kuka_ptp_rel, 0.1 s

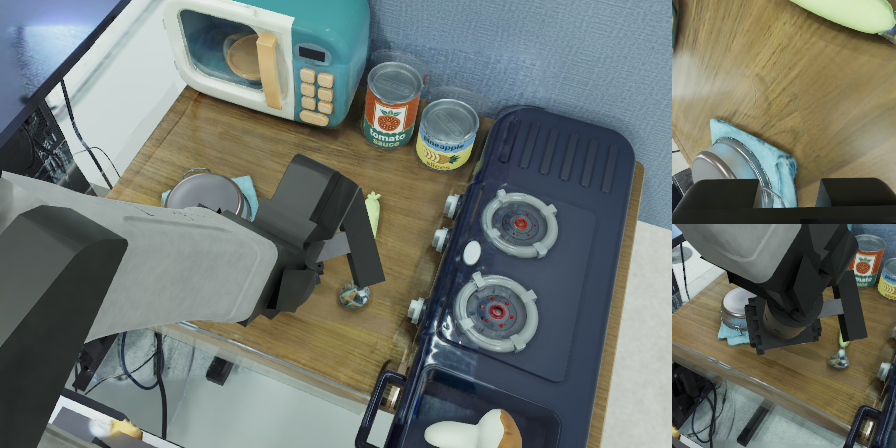R joints -9 88 30 -6 -27 47, 270 67 24, 46 40 -80, -60 -52 -61, 10. Camera 23 -163 603, 49 20 -85, 37 -93 0

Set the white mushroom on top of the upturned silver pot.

PTP_REL {A1 -0.90, A2 -2.74, A3 -0.23, A4 -1.82, A5 -0.37, A6 -0.69}
